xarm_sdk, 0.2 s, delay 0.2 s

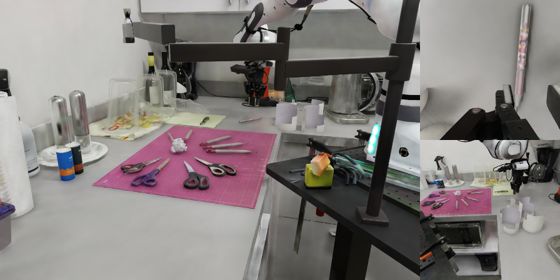R 742 -44 86, 2 0 -100, 99 15 2, 36. Camera -506 759 413, 86 -40 -33, -42 -91 0
arm.set_servo_cartesian([741.5, -43.8, 86.2, 179.1, 0.0, 98.5])
arm.set_gripper_position(354)

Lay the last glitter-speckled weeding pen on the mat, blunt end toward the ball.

arm.set_servo_cartesian([745.1, -38.5, 87.1, 180.1, 0.1, 99.4])
arm.set_gripper_position(356)
